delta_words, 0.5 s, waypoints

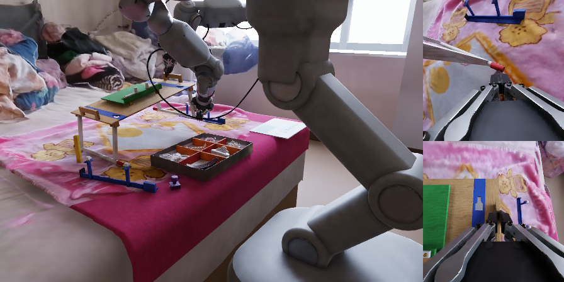R -195 217 1491, -29 85 43, 61 -18 77, 9. L -55 391 1386, -17 80 58, 95 30 -13, 0. Camera 466, 0 33 94, 100 0 0

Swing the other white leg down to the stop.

R near 1 tipaway 0 close 9 L right 13 up 4 away 16 tipaway 3 cw 1 tipright 2
